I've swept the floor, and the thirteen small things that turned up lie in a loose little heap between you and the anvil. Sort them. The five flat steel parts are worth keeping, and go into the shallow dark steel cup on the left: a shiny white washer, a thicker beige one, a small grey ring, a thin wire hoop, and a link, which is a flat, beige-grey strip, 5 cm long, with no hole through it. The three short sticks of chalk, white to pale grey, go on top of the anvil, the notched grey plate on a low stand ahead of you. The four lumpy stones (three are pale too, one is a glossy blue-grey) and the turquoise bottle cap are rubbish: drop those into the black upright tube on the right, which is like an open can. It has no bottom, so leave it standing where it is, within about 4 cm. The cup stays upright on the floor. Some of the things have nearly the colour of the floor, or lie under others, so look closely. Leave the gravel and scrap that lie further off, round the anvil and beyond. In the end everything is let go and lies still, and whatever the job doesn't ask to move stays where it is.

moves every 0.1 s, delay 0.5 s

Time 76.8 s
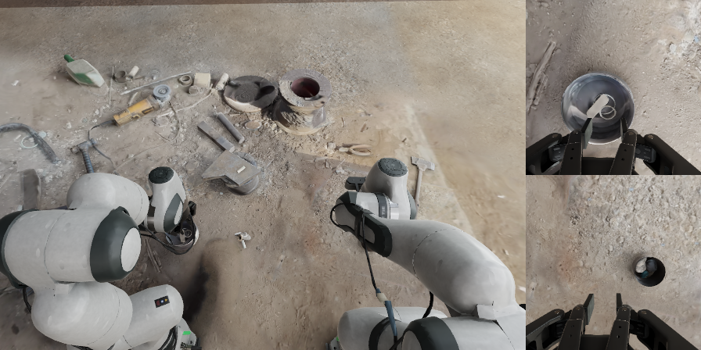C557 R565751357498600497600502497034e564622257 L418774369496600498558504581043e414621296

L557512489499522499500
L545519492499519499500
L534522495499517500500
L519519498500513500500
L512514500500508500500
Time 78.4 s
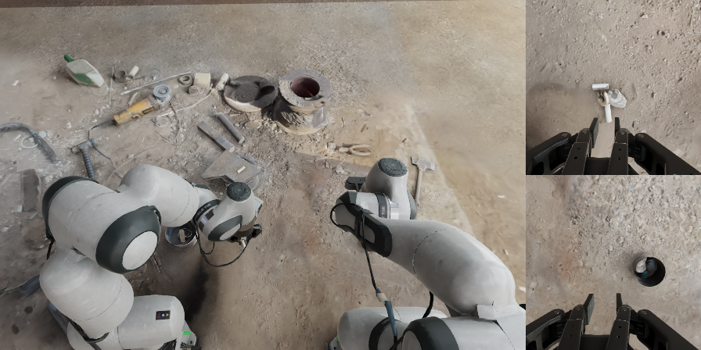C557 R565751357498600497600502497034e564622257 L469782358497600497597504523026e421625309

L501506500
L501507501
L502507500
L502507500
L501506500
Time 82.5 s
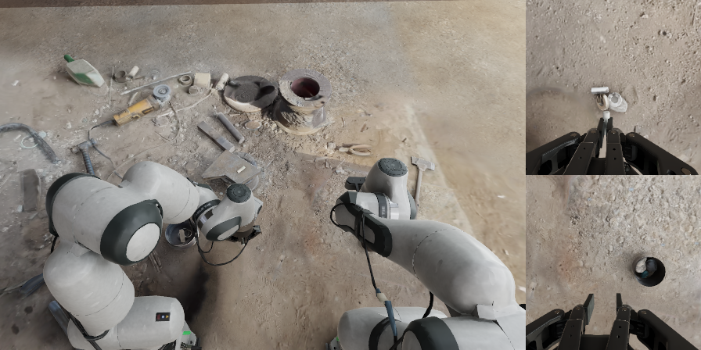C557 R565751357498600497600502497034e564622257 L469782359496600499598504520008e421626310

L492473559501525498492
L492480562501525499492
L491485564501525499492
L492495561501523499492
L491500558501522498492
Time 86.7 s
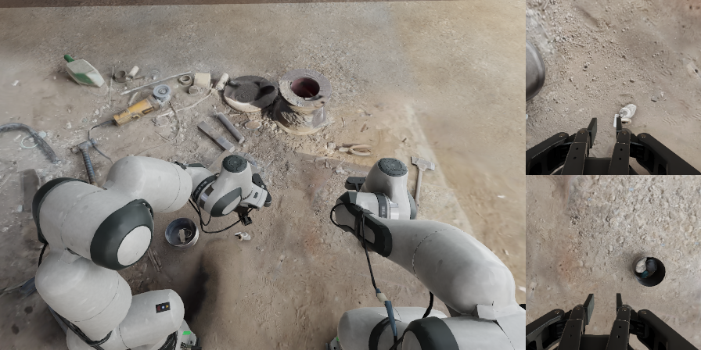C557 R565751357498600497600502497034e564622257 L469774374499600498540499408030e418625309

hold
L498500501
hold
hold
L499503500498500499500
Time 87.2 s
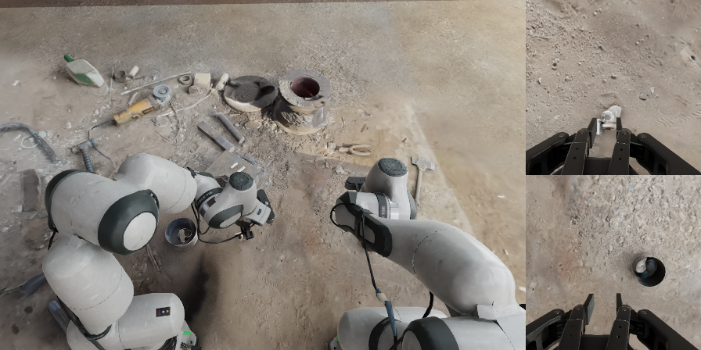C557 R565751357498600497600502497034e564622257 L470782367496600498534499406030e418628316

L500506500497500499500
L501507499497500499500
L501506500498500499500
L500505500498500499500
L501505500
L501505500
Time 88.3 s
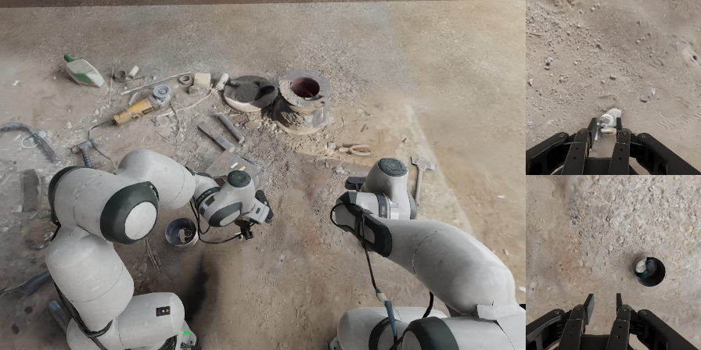C557 R565751357498600497600502497034e564622257 L470786367499600493534494406030e416631320

L501503500
L501502500
L500502501
L500503501
L501502501499500500469
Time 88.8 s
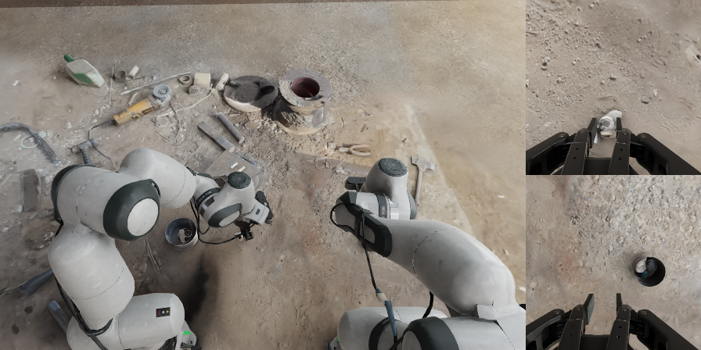C557 R565751357498600497600502497034e564622257 L470788367499600493534494406030e417632322

L501501500499500500469
L500500500500500500473
L500501499500500500478
L500501499500500500478
L500500500500500500478
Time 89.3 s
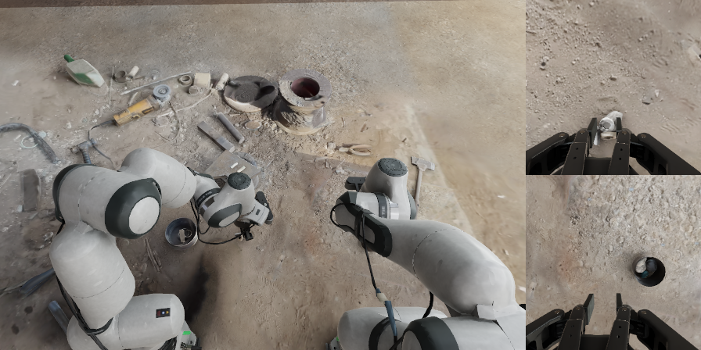C557 R565751357498600497600502497034e564622257 L470789367499600493534494406029e417632323

hold
hold
hold
L500491500
L500481500
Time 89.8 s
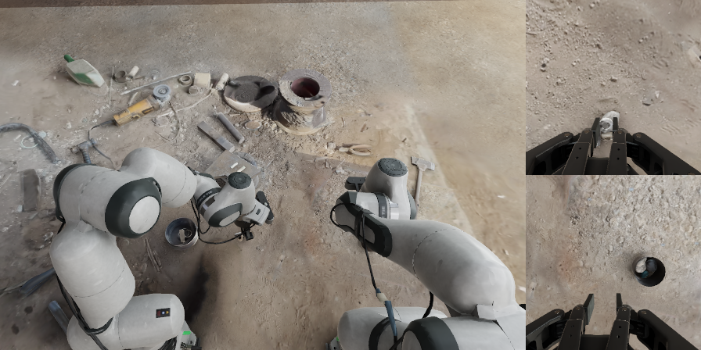C557 R565751357498600497600502497034e564622257 L470789368499600493534494406021e417632322

L494462500
L487451500
L463456499501500501490
L444468498
L432485498
L433493499501500499490
L433498501
L430497501502501500490
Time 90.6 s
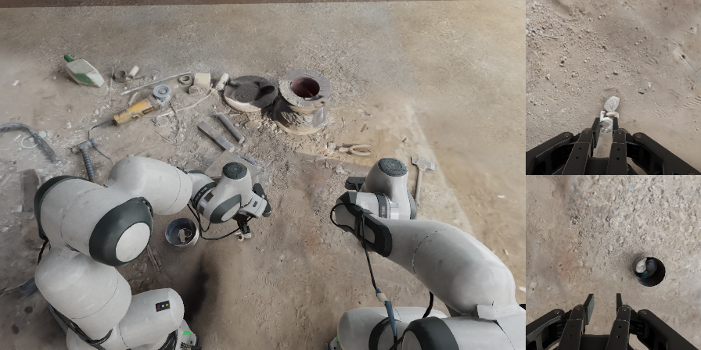C557 R565751357498600497600502497034e564622257 L468776368499600494534494406021e417626310

L434505501
L437514501
L457531502501500501490
L476541503
L496535503
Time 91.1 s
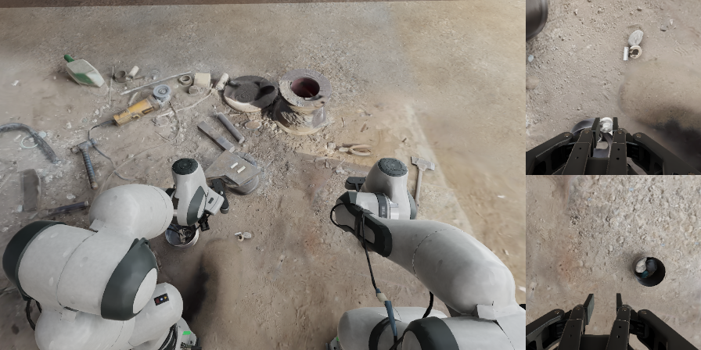C557 R565751357498600497600502497034e564622257 L431768368498600495534496406021e422620288

L497522503
L496505504
hold
L501498501
hold
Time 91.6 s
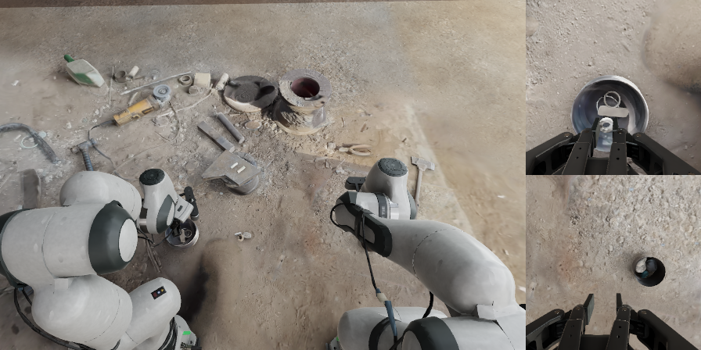C557 R565751357498600497600502497034e564622257 L408780368498600497534498406021e411622299

hold
hold
hold
hold
hold
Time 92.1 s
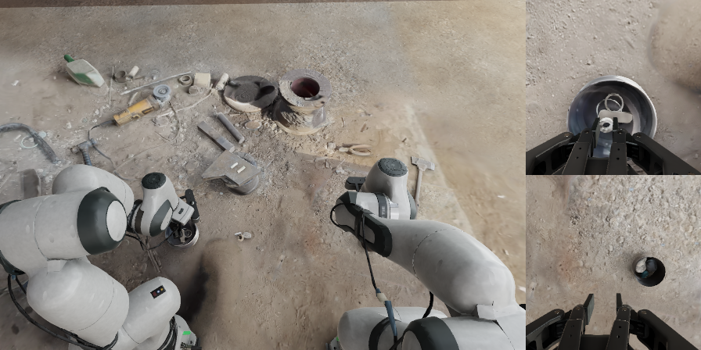C557 R565751357498600497600502497034e564622257 L408784369497600497534498406021e404624305

R489502501 L500500500500500500514
R478505502 L500500500500500500513
R457512505500495501500 L500500500500500500513
R445517507500490501500 L500500500500500500506
R437518508500483501500 L500494500
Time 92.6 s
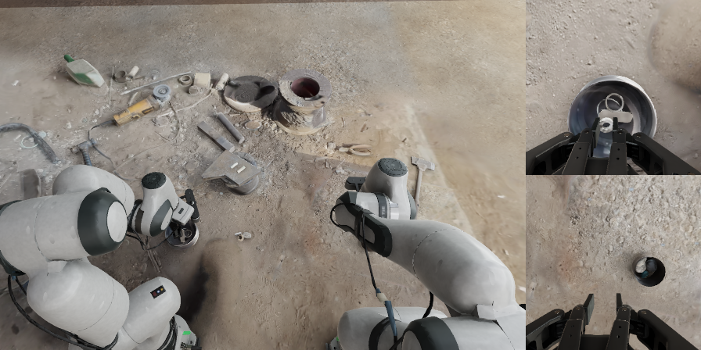C557 R565751357498600497600502497034e564622257 L408784369497600497534498406021e405624305

R436517509501478501500 L500488500
R437517509501473501506 L498475501500498500500
R437518508501471501506 L496468502500497500500
R437518508500469501506 L488464510501487500500
R438517509500467502500 L481466517501477500500
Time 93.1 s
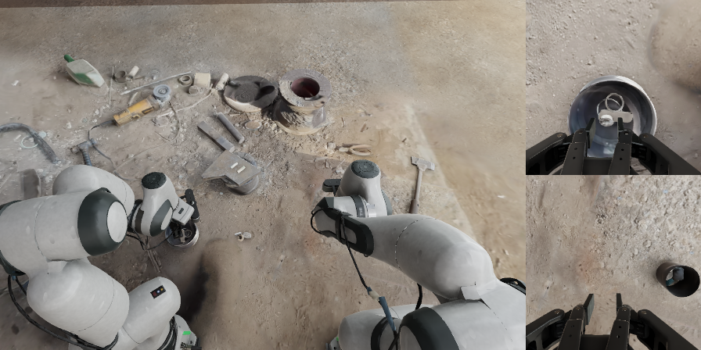C557 R546756358498600497600502509034e563621265 L408784369497600497534498406034e406623304

R438518510500467501500 L474472524500471500500
R437518510501467501500 L470477526500467500500
R439521509501469501500 L472483525500465501500
R442524508501470501500 L476487522500464501500
R456529507501473501500 L481491518500466501500
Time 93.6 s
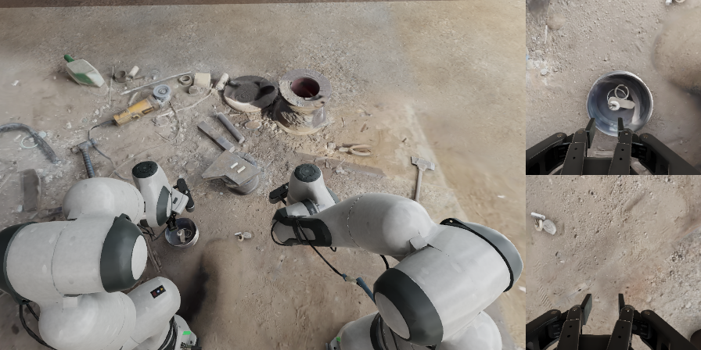C557 R512765362498600497580503560040e556622285 L404769372497600498548500412034e417620292

R466530506500476501500 L484491515501468501500
R482523505500483501500 L489495510501472501500
R488516504500489500500 L492497507500477501500
R496507501501495500500 L497500504499488501500
R498502500 L499501503
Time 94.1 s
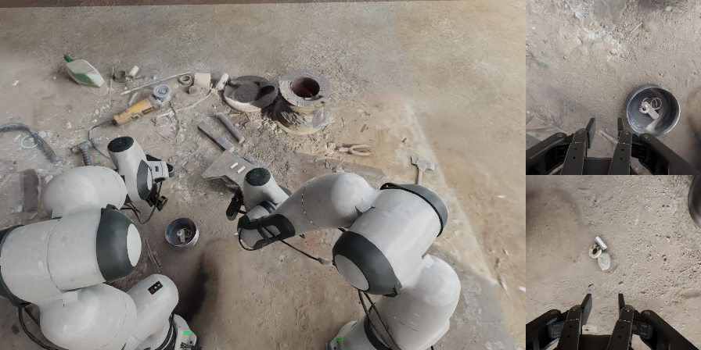C557 R481776365498600498532503595040e543629304 L390758384498600498591501459034e414620293

R500500501
hold
hold
hold
hold
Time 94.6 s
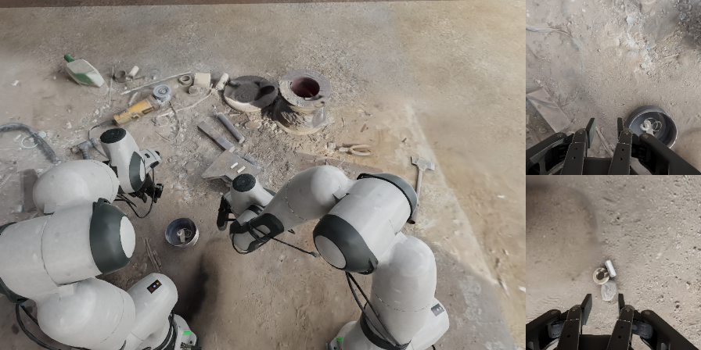C557 R473785367498600497510503599040e537636314 L386756387497600497600502496034e411621295

hold
hold
hold
hold
R500503500500503500500
R500506501500505500500
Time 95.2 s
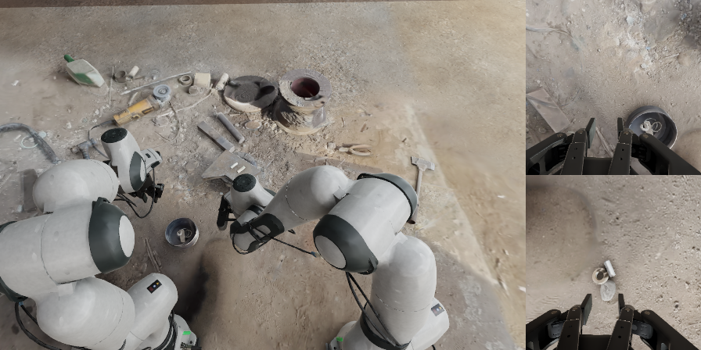C557 R473785367498600498510503599040e537636314 L386756388497600497600503496034e411621295

R499506501500504500500
R499506501499504500500
R499506501499505500500
R499505501500504500500
R499506501
R499506500
R500506500
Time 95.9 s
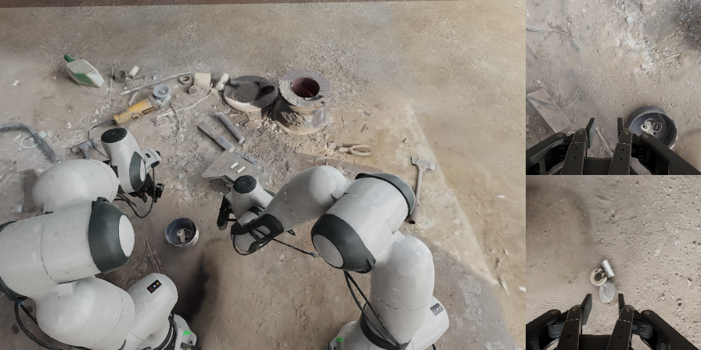C557 R473787367497600498516503599040e536637315 L386756388497600497600503496034e411621296

R499506501
R499505501
R499505501
R499505501
R499502501499500500460
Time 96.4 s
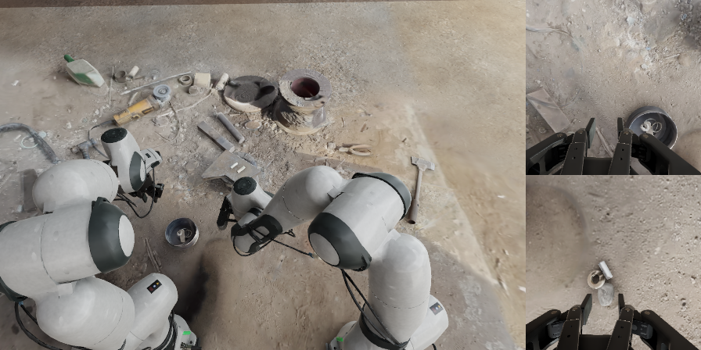C557 R473790367497600498520503598040e535638316 L386756388497600497600503496034e411621296

R499501501499500500460
R500500501500500500463
R499500499500500500474
R499500499500500500476
R500500499500500500476
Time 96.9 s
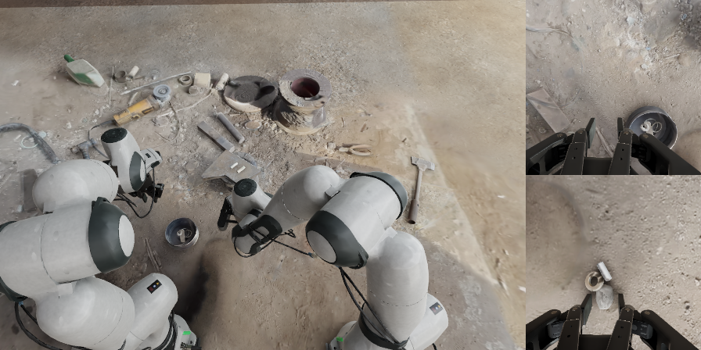C557 R473792367497600498520503598038e534640317 L386756388497600497600503496034e411621296

R500500500500500500476
R500492500
R500484500
R503467500
R505457499
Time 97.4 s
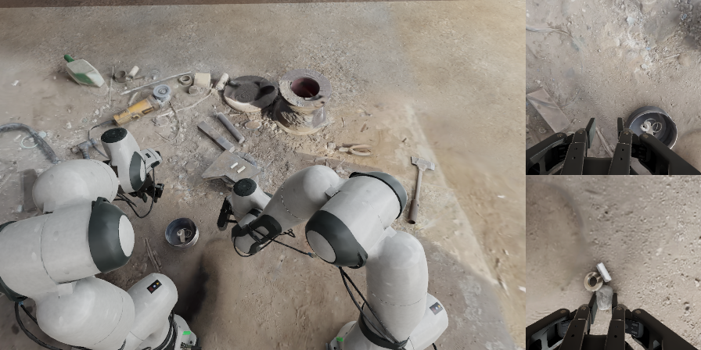C557 R473792367498600498520503598024e534640317 L386756388497600497600503496034e411621296

R523453497
R539456496
R557473496
R561487495
R563498494
R563496496
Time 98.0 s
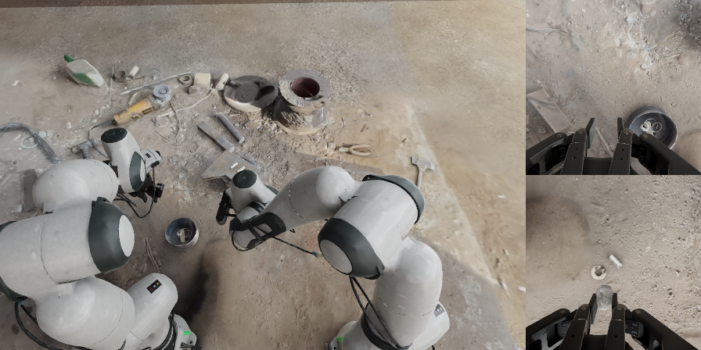C557 R474781368498600498520502598024e539634311 L386756388497600497600503496034e411621296

R564494496
R563495496
R563496496
R563496497
R564495496
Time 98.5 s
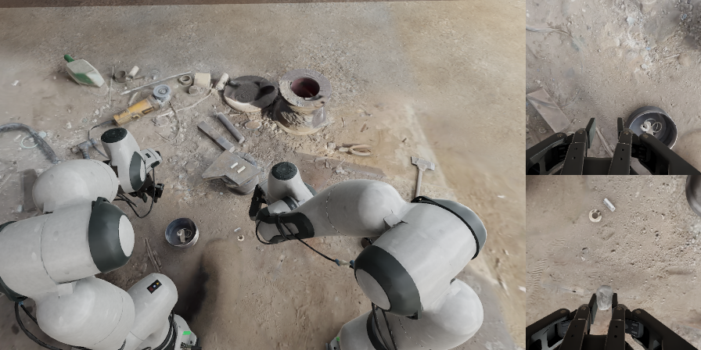C557 R505768366498600497521503598024e552624292 L386756388497600497600503496034e411621296

R564495496
R564496496
R564496496
R563500496
R562503497
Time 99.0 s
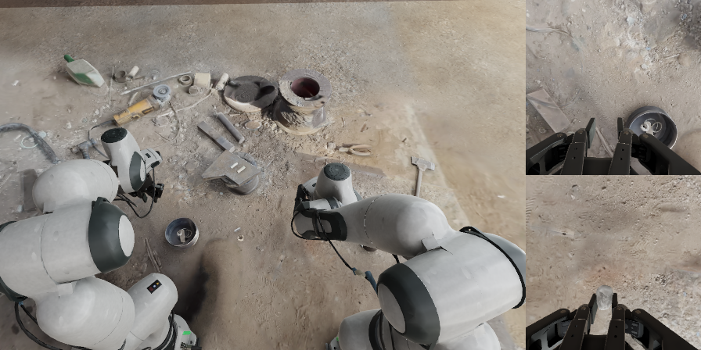C557 R538766363497600498521503598024e560621280 L386756388497600497600503496034e411621296

R550512498
R540518500
R523517501
R516512501
R506504501
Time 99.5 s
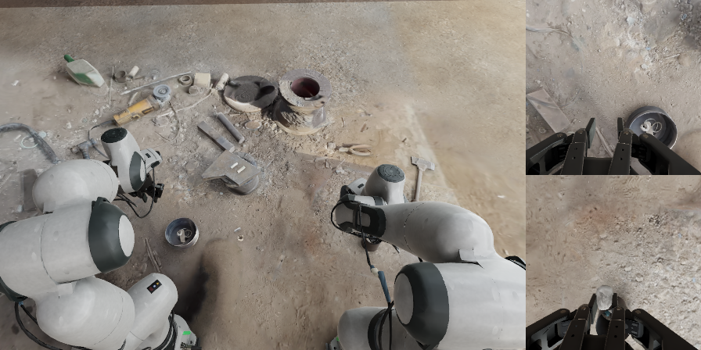C557 R572765361497600498521503598024e565621275 L386756388497600497600503496034e411621296

R502501501
hold
hold
hold
hold
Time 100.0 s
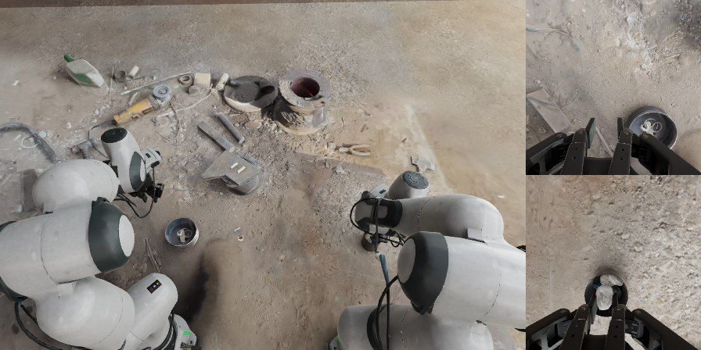C557 R587772360497600497520503598024e568621283 L386756388497600497600503496034e411621296

R500500500500500500514 L511502496
R500500500500500500513 L522505493
R500500500500500500513 L544510487501498500500
R500500500500500500505 L556512483501497500500
R498497500 L564514480501495500500
R495495499 L563513482501494501500
R491490498 L562514482501493501500
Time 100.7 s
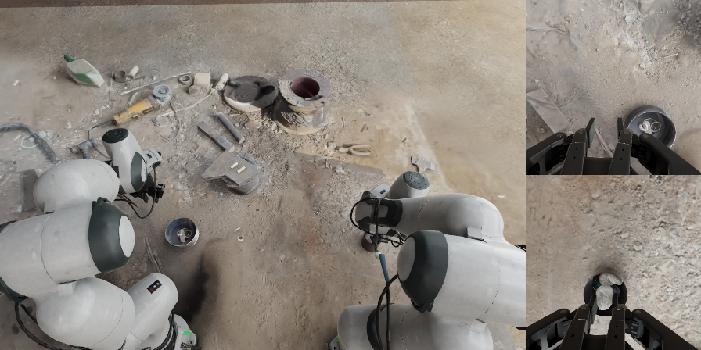C557 R588772360497600498520503598027e568621283 L389757387497600497600502496034e412621295

R488487497 L563515481501492500500
R484483496499510499500 L562515481501492500500
R481481495499520499500 L562516482500492500500
R478480495499526499500 L561520484500492500500
R477480494499531499500 L559523485500492500500
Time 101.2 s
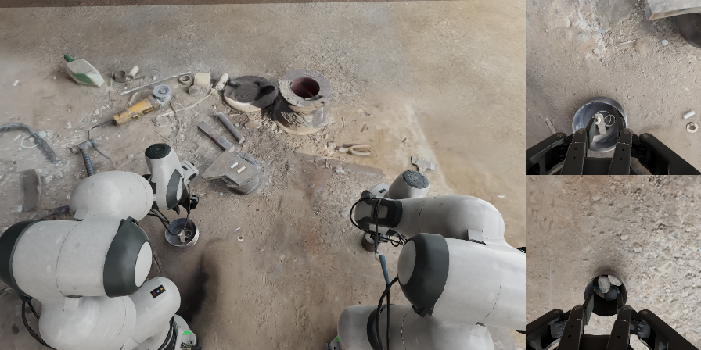C557 R586770361497600498520503598036e568621281 L419764378497600497600503504034e419620292

R478482495498534499500 L546529488500493500500
R480484495498536498500 L534532492500493500500
R484488496499537498500 L518527497501495501500
R486489497499537498500 L509518500501497501500
R489492497499535499500 L502505502
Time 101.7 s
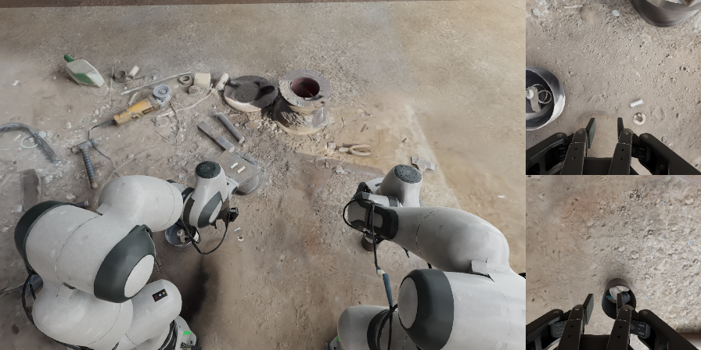C557 R577761359497600498550503586036e565621269 L452773368497600498598503519034e420622297

R491493498499533499500
R494495499499527499500
R496496498499523499500
R499498499499513499500
hold
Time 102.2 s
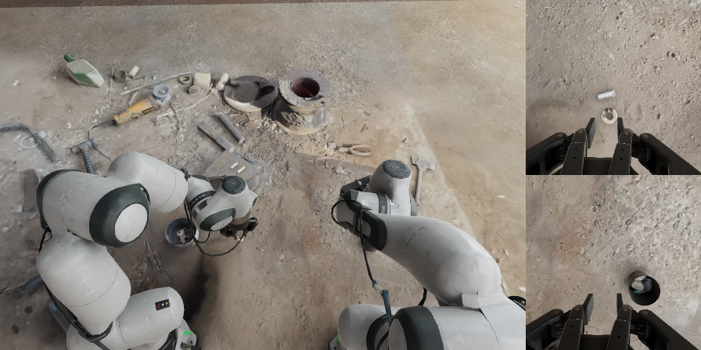C557 R567754357497600498594503535036e560622259 L466785365497600497596504527034e413629318

hold
R502501500
hold
hold
hold
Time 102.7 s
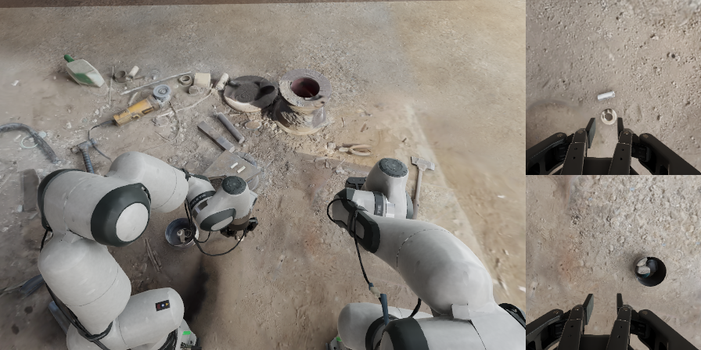C557 R564751357497600497600503497036e557622257 L466785365497600498596504528034e413629318

hold
hold
L500502501
L500505501
L501506501
